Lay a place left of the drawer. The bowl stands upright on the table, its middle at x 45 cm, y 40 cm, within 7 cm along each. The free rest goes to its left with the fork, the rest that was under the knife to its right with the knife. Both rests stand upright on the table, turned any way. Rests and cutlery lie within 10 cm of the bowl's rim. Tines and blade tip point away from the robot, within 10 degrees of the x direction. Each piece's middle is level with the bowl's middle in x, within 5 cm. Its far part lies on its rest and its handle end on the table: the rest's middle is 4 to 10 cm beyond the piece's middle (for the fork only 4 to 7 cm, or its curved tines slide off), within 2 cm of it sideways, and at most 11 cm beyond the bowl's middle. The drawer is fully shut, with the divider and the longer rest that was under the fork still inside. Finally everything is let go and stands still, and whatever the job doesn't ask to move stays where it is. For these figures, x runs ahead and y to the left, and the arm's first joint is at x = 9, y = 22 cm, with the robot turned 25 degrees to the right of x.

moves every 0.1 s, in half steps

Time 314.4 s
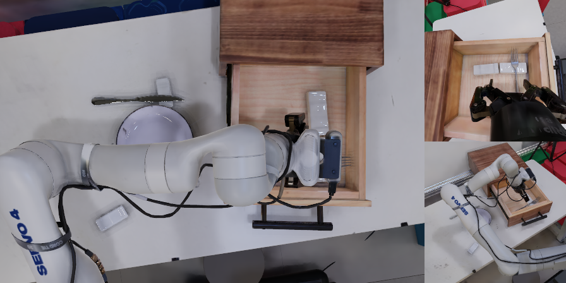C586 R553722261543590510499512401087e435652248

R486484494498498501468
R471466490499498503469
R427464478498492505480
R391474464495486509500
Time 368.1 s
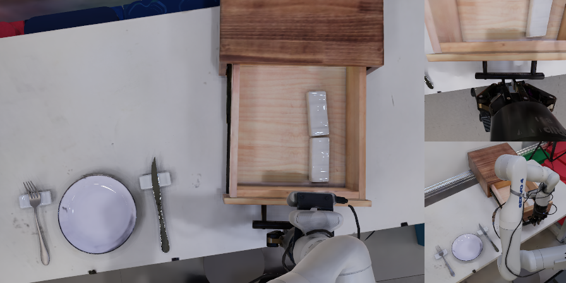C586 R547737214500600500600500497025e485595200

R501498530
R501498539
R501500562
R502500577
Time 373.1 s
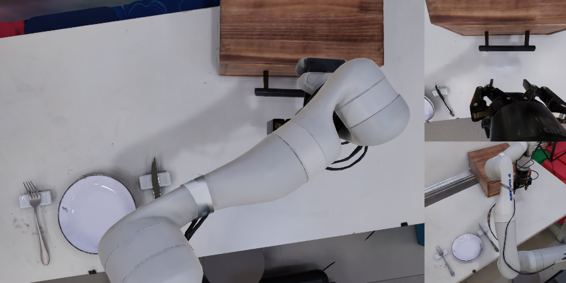C586 R549719270500600501600500498086e486613224

hold
hold
hold
hold
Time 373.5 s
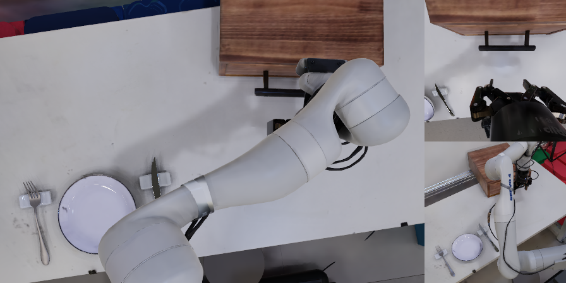C586 R549719270500600501600500497086e486613224

hold
hold
hold
hold
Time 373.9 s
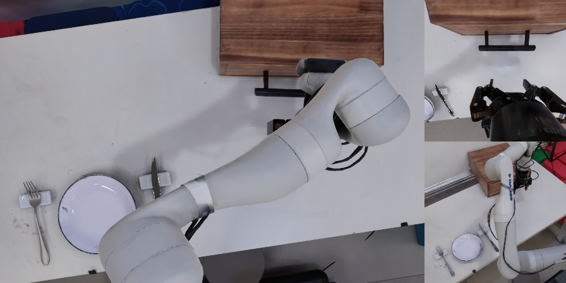C586 R549719270500600501600500497086e486613224

hold
hold
hold
hold
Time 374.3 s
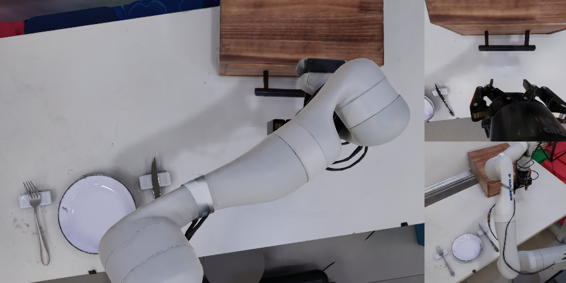C586 R549719270500600501600500497086e486613224

done
